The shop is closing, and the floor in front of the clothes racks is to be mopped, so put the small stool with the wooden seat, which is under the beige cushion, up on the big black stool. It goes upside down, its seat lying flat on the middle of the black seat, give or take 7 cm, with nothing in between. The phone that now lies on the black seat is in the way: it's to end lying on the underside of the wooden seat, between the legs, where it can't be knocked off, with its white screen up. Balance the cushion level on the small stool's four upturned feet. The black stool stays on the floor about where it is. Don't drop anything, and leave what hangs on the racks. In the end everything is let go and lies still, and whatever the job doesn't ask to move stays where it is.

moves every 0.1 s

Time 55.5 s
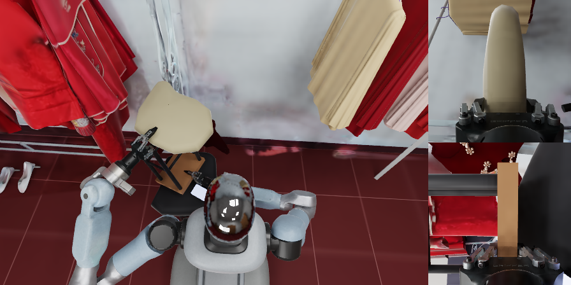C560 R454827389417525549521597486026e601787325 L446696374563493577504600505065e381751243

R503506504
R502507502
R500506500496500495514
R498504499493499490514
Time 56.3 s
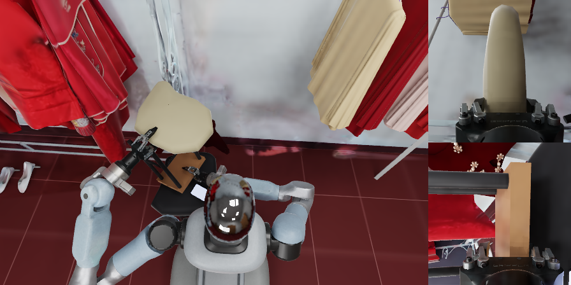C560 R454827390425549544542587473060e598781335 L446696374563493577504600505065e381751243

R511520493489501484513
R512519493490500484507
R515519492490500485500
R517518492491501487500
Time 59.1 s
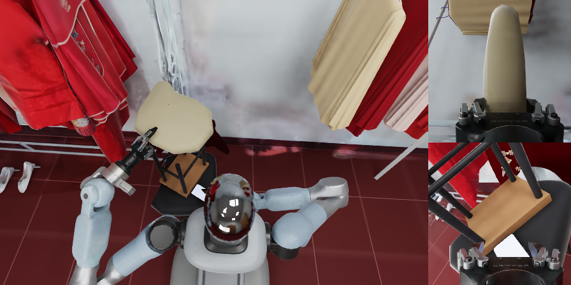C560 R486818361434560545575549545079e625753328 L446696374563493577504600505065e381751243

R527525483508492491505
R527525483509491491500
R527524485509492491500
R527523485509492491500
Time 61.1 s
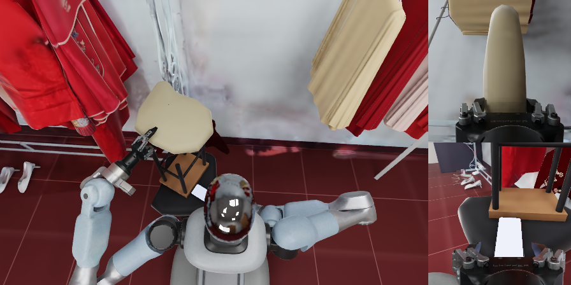C560 R501823344424551541548501588088e638741309 L446696374563493577504600505065e381751243

R513517501498503497500
R509512501499503498500
R506507500
R503503500
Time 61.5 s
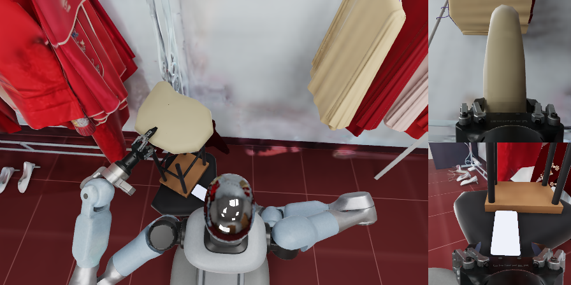C560 R503826345426553542550501586088e638741309 L446696374563493577504600505065e381752243

R502502500
hold
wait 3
R489506507 L500512501500499500490
R477511514500501500500 L500523502
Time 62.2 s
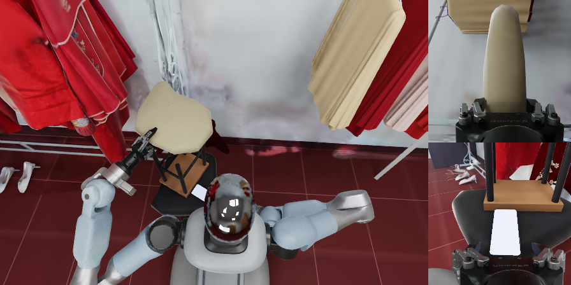C560 R501828346427553543551502586088e636744312 L446699375563493578504600506065e382752241

R471512518501501500500 L502529501
R473512518501501500500 L502528501
R473512517501501501500 L502528501
R473512518501502501500 L502527501
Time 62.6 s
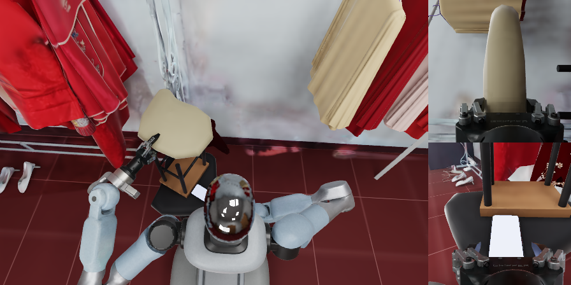C560 R489833353427552545553501585088e627754325 L446711376562493578503600506065e387755236

R477513516 L502527501
R480513514 L502527501
R490508509 L502516500
R494506506e495509501 L502513499e508511497
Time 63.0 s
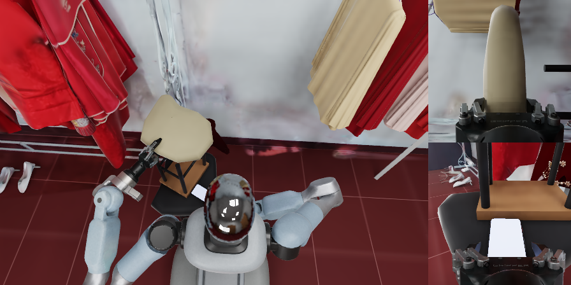C560 R483837358428552545554501584088e620760331 L446720376563494578504600505065e390757234

R495507504e495509500 L502515499e509512497
R494507503 L502516500
R496503503 L502508500
R497501502 L502506500
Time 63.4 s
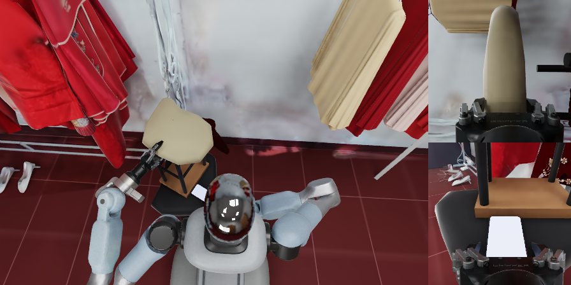C560 R482840359428552545554501584088e619762331 L446725377563494578504600505065e392760233

R498501501 L501507500
R498501501 L500508499
R498501501 L500506499
R497500500 L500505500
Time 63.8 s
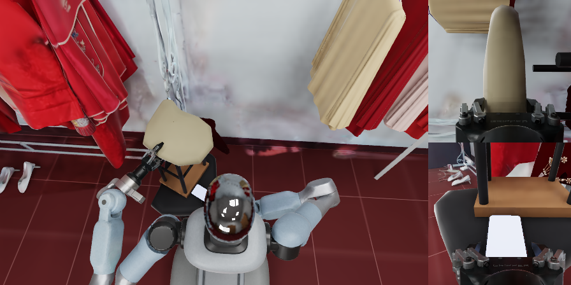C560 R481841359428552545554501584088e618763331 L446728377563494578504600505065e394761232

R498500500 L501505500
R498500501 L501505500
R498501501 L501504500
R498500500 L500502499
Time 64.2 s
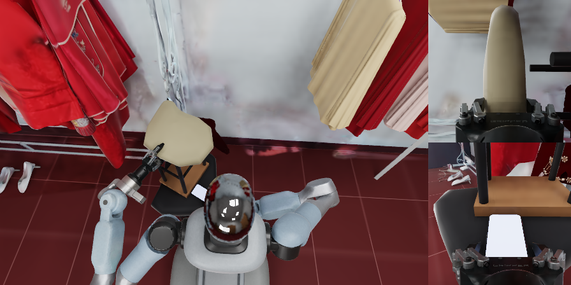C560 R481841359428552546554501584088e618763331 L446731377563494578504600505065e394762232

R498499500500500500460
R498498500500500501460
R499499500500500501460
R500500501500500500460
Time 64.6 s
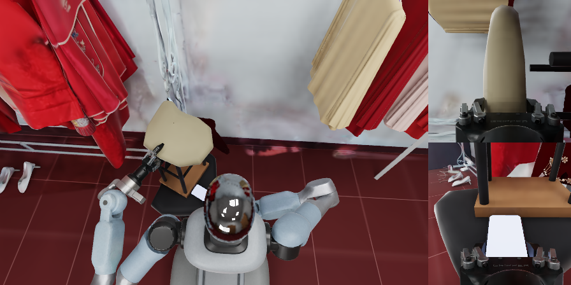C560 R481841359428552546554501584070e618763331 L446731377563493578504600505065e395762232

R500500501500500500460
R500500501500500500460
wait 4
R502487499 L501503500
R503475498 L501505501
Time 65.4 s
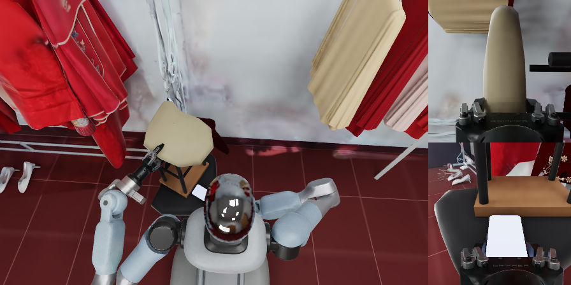C560 R482839359428553545554501584070e619762331 L446731377563493578504600505065e395763232

R501467501 L500506501
R500468503 L500506500
R500478514500500500490 L499506501
R498485523500500499490 L499506501
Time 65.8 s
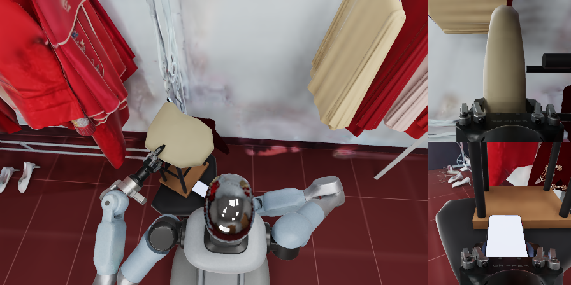C560 R483830362429554545554502584070e621756331 L447734377563493577504600506065e396763231

R496490533501500498490 L498505501
R495494535500500498490 L498505501
R488496533 L498505501e500495496
R481497529e483507515 L499505500e500493496
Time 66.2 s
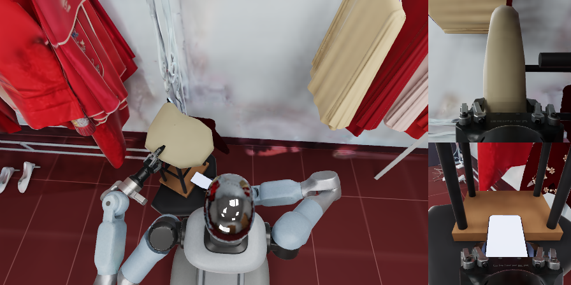C560 R479829374430556544554501584070e617755337 L447735377563493578504600506065e396763231

R474497523e478511517 L499506500
R471499522 L500505501
R469499520 L499504501
R471499521 L499504501
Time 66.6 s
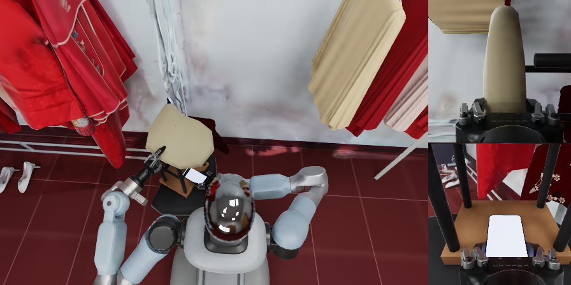C560 R467829383430556544554501584070e607758344 L447737377563493577504600506065e396762230

R471499521 L498503501
R473500520 L498503500e498492497
R482499513 L498502500e498490496
R486500510 L499504501
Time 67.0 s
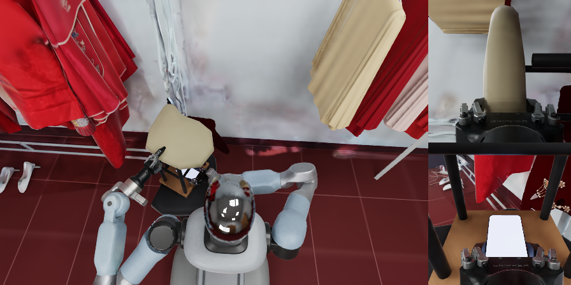C560 R458829389430556545554501584070e598761349 L447737377563493577504600506065e396761230

R485501510 L499502501
R484500509 L499502501
R490500507 L499502501
R492501505 L499503501e497490497
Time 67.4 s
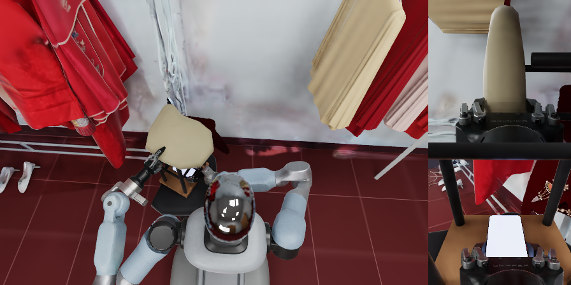C560 R453830392430556545554501584070e594762352 L447738377563493577504600506065e396760230

R493502504 L500503500e496488497
R493502503 L500503500
R494502503
R495501502 L499500501
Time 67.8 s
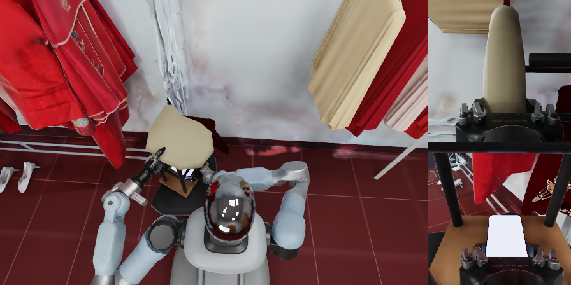C560 R451832394430556545554501584070e591763352 L447739377563493577504600505065e395758229

R496501501 L499501501
R497502500 L499502500e498491498
R497503500 L500502500e497489497
R498502499e499506497 L500503500
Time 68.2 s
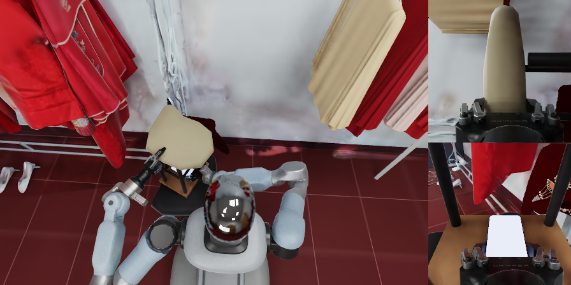C560 R451833394430556545555501584070e591764352 L447739377563493577504600505065e394755229

R498500498e500506497
R499499499
R499498500
R499498500
R499498500
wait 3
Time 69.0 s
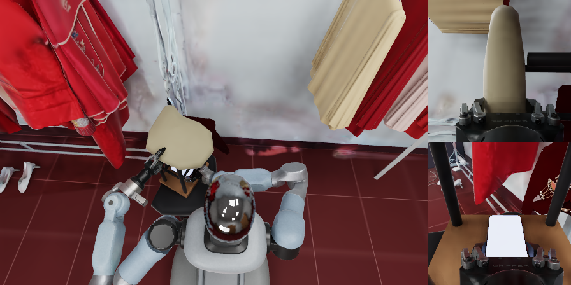C560 R450833394430556545554501584070e591765352 L446739377563493578504600505065e394755229

R500499500500500500517 L500500500500499500540
R500499500500500500517 L500500500500499500540
R500500500500500499515 L501500500500500500533
R501502500500500499505 L500502500499500500513
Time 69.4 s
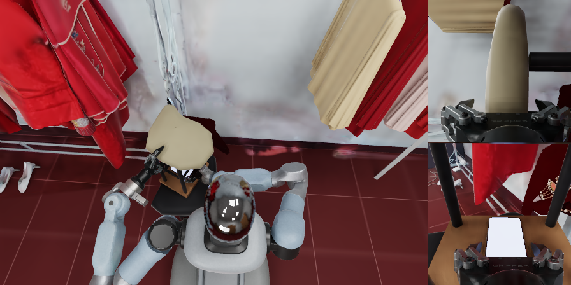C560 R450833394430556545554501584086e591765352 L446738377562492578505600506103e394755228

L500502500
L500502500
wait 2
R508494495 L493501496500498500500
R517487489 L486501492500497500500
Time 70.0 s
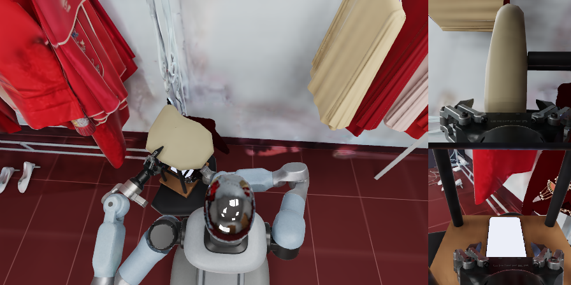C560 R452831393430556545555501584086e593764351 L445739376561493579504600505104e396755226

R523486486 L483500491500496500500
R523488483 L481499492500495500500
R525491481 L481499492500495500500e513487484
R526492481 L481500493500496500500e511485486
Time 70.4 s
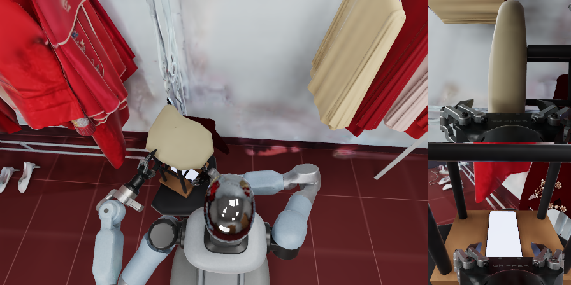C560 R463827387430556545555501584086e603760346 L438739372556493582504600506104e403753220

R526493481 L481502494500495500500
R526492482 L479501495500494500500
R526491482 L480500495500495500500e510489490
R525489482 L480499496500495500500e507486491
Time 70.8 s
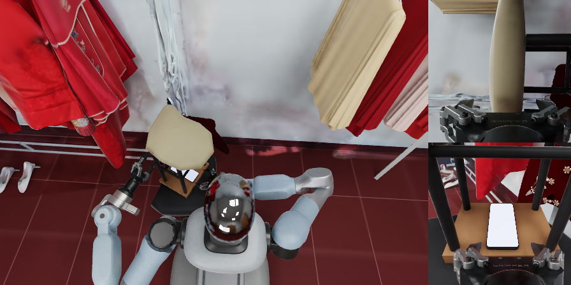C560 R474824380431556545555500584086e614756340 L430739370550492586504600507104e407749216

R521488483 L481501497499495501500
R517488486 L483501498500496500500
R514490488 L486500498500496500500
R508495493 L492500499e501488496
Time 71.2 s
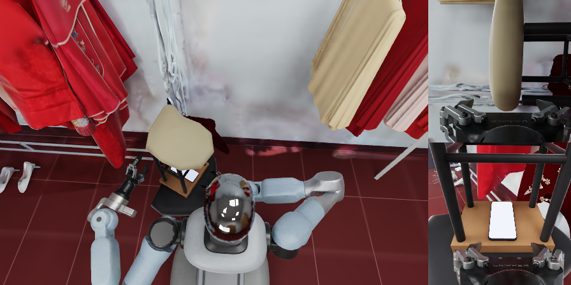C560 R481820375430556545555501584086e621752334 L424739369545493589503600506104e410747214

R506496494 L493499499e498485497
R507495495 L494501499500499500500
R508495495 L493500500
R506496495 L494500500500498500500e499488498
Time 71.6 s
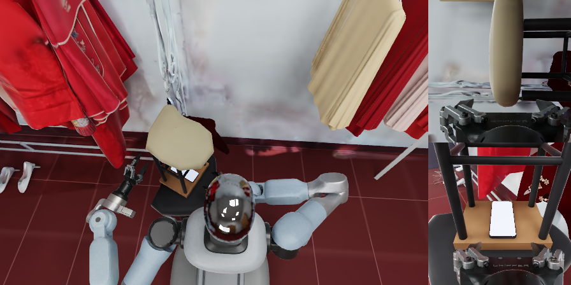C560 R484818374430556545555501584086e624750332 L422739369544493590503600507104e409744213

R505497496 L495499500e499485498
R505497496 L497501499
R505497497 L497500500500499500500
R504498496 L496500500
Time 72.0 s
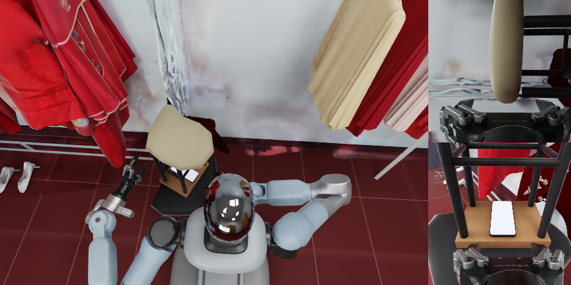C560 R485817372430556545555501584086e626749330 L421739369543493590503600506104e409740213

R504498497 L496499499e498486499
R503499498 L497499499e498486499
L498502501
hold
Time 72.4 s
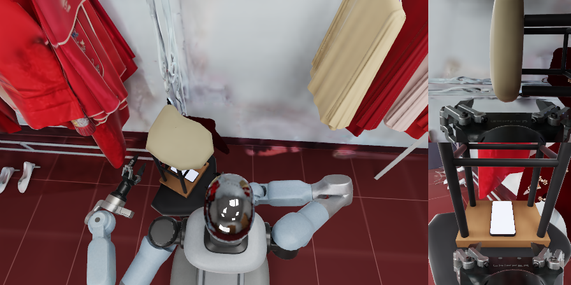C560 R486816372430556545554501584086e626748329 L420739369542493590503600506104e409737212

hold
hold
hold
hold
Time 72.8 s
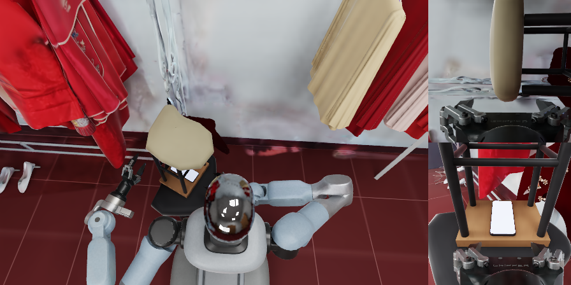C560 R486817372430556545554501584086e626748329 L420739369542493590503600506104e409737213

hold
hold
hold
hold
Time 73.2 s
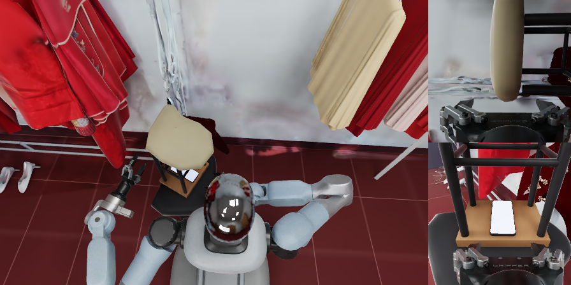C560 R486817372430556545554501584086e626748329 L420739369542493590503600506104e408737213

hold
hold
hold
hold
